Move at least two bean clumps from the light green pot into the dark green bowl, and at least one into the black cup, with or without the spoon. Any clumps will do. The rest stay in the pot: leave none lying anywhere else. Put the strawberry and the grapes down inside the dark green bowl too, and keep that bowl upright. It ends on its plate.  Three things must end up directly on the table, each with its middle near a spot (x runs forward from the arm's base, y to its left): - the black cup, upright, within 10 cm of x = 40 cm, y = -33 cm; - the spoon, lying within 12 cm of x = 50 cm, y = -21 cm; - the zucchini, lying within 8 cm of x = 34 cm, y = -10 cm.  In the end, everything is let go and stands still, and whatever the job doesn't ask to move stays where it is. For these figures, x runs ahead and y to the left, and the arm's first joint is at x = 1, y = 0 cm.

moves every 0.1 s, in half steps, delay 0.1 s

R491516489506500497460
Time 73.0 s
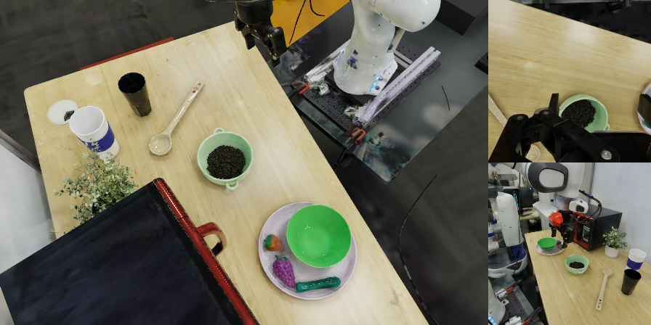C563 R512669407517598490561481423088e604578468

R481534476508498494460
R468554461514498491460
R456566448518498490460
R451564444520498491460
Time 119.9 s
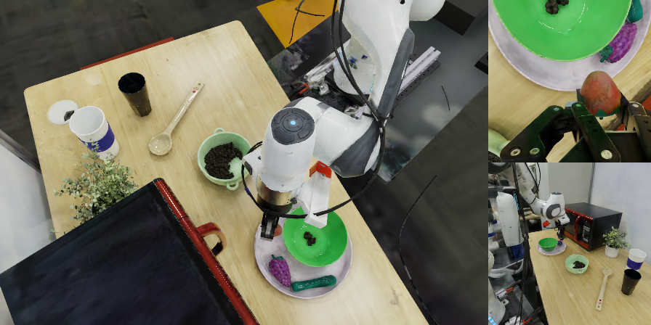C563 R513711314494598480477479405036e572587411

hold
hold
hold
hold
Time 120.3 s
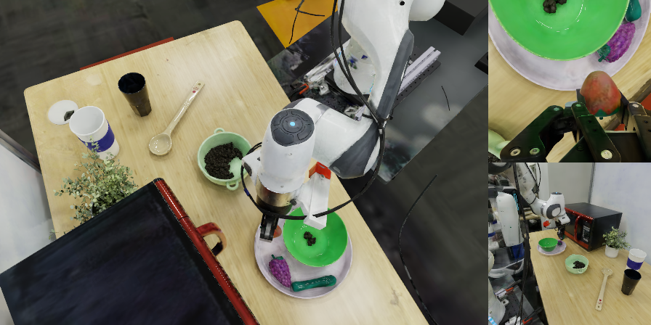C563 R513711313494598480477479405036e572587411

hold
R524496501506490500490
R548494502508480500490
R576492505514468500490
R595488509517460497490
R585484513516464496490
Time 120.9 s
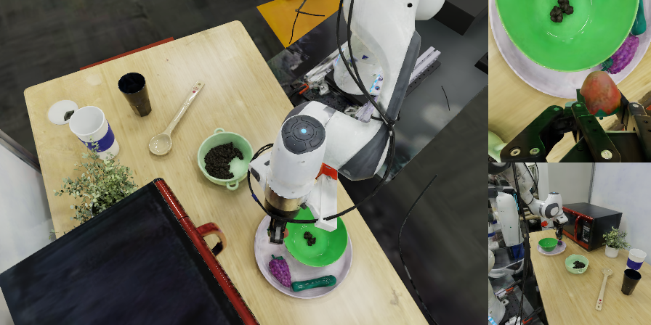C563 R520712312494599485488484402036e573587410

R586478517516460496490
R588478522517458497490
R577480522514462497490
R584482520516460496490
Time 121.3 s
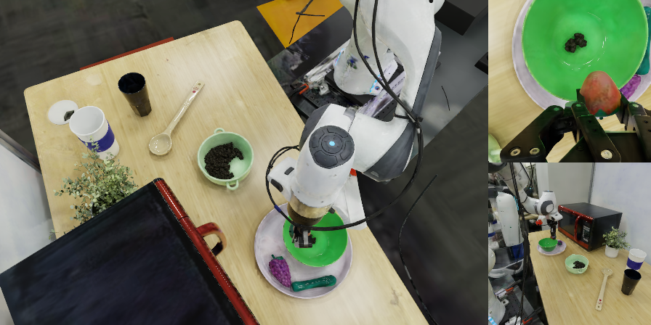C563 R531711312497600491503491400036e576586411

R591486522517456497490
R577488522516462496490
R565516519511470497490
R551542519508478497490
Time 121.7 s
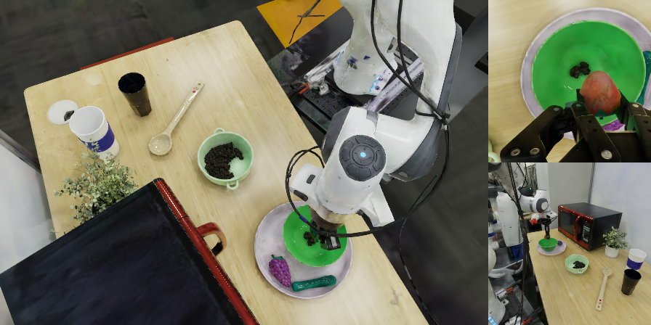C563 R542710313498600497519498402036e578585411

R531566519506484497490
R519578518504488496490
R509574511501490499490
R506564508500492497490
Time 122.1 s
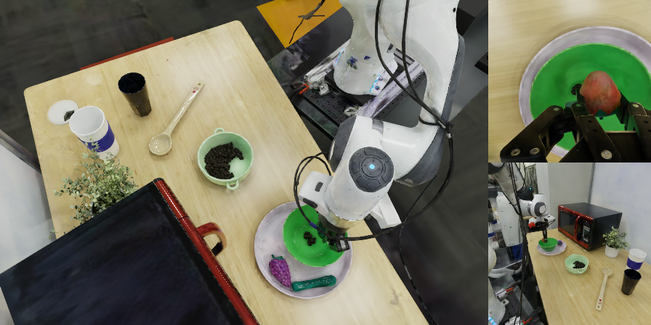C563 R547718314499600501524501403036e579587408

R506544506500492497490
R507532504499492496490
R506524503497492497490
R506520503497494497490
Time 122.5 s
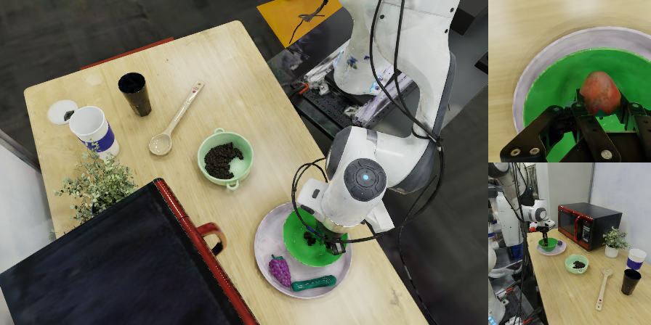C563 R547726315498600502525502403036e578590404

R507520504497494497490
R507520504499494496490
R509522506499494496490
R509522506499494496490
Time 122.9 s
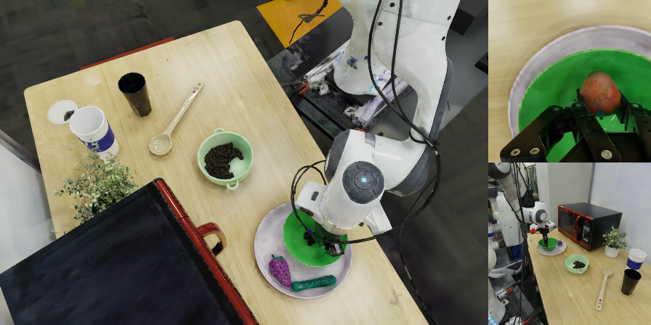C563 R547729315498600501525502403036e577591402

R507516504499494496490
R507510504499494496490
R509504503499494496490
R509500503499494496490
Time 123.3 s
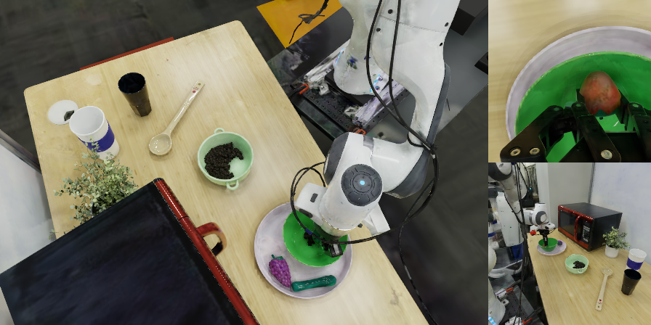C563 R547731315498600502525502403036e577592401

R507498501499494496490
R506498503499496496490
R504498504
R503498503
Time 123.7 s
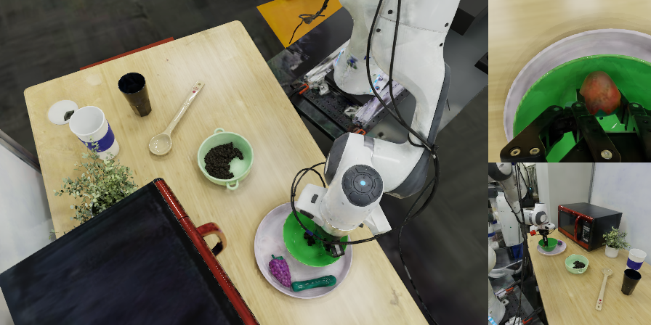C563 R547732315499600501528502404036e577592401

R503498503
R504498504
R504498504
R503498503
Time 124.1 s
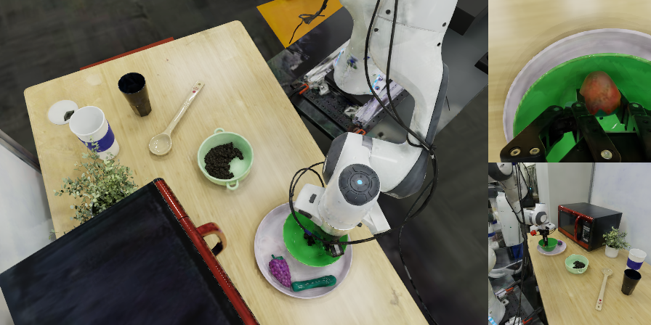C563 R547732315500600501528501404036e576592401

R503496503
R500496503
R500496503
hold
hold
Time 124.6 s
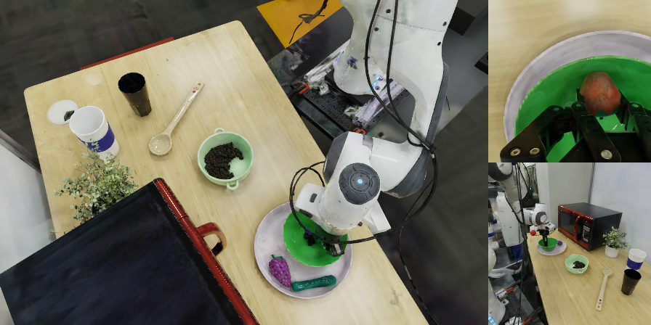C563 R548732315500600501528501404036e576592402

hold
hold
hold
hold
R499500499500500500514
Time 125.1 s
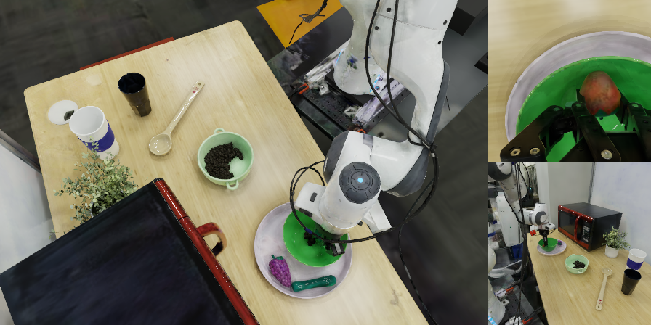C563 R548731315500600501528501404036e577592402

R499500499500500500513
R499500499500500500513
R499500499500500500507
hold
